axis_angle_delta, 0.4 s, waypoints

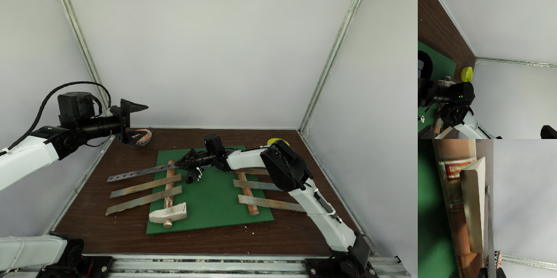R 366 139 82, -8 97 -24, 0 24 97, 5. L 341 226 327, 68 -69 -25, 18 -18 97, 88. Camera -167 7 665, 77 0 -63, 1 -100 1

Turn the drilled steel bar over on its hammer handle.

right position: 0.2 -0.2 -0.5; rotation: 0.73 -0.68 -0.05 1.5; gripper: 0.0
left position: 0.0 0.0 0.0; rotation: 0.12 -0.95 -0.28 0.1
